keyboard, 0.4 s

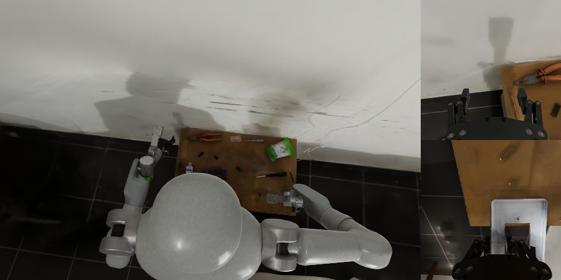R 443 1382 100, 18 98 -4, 14 2 99, 20. L -227 1249 432, 18 61 77, 97 0 -23, 69. Camera 1435, 0 95 32, 100 0 0

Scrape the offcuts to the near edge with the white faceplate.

R> f4 s1 x20
